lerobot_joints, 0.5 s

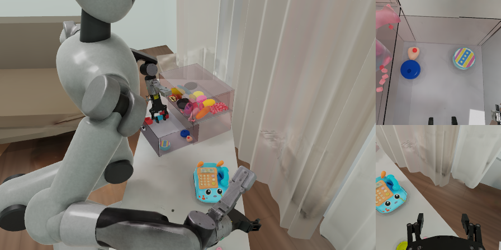R joints -41 15 62 -118 11 26 71, 255 -440 255, 76 30 -57, 37 -93 1, 69. L joints 2 68 30 -103 -4 21 -53, 278 292 71, 6 -35 -93, -98 -17 0, 33. Camera -72 -763 902, 34 71 -62, 91 -42 1
{"right_j1.pos": -41.5, "right_j2.pos": 15.4, "right_j3.pos": 61.6, "right_j4.pos": -118.4, "right_j5.pos": 10.6, "right_j6.pos": 26.2, "right_j7.pos": 70.6, "right_grip.pos": 100, "left_j1.pos": 1.6, "left_j2.pos": 68.0, "left_j3.pos": 30.1, "left_j4.pos": -103.0, "left_j5.pos": -3.6, "left_j6.pos": 20.6, "left_j7.pos": -53.3, "left_grip.pos": 48}

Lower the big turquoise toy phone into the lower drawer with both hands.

{"right_j1.pos": -41.5, "right_j2.pos": 15.4, "right_j3.pos": 61.6, "right_j4.pos": -118.4, "right_j5.pos": 10.6, "right_j6.pos": 26.2, "right_j7.pos": 70.6, "right_grip.pos": 100, "left_j1.pos": -11.2, "left_j2.pos": 60.0, "left_j3.pos": 38.0, "left_j4.pos": -124.3, "left_j5.pos": -19.5, "left_j6.pos": 27.6, "left_j7.pos": -54.5, "left_grip.pos": 48}
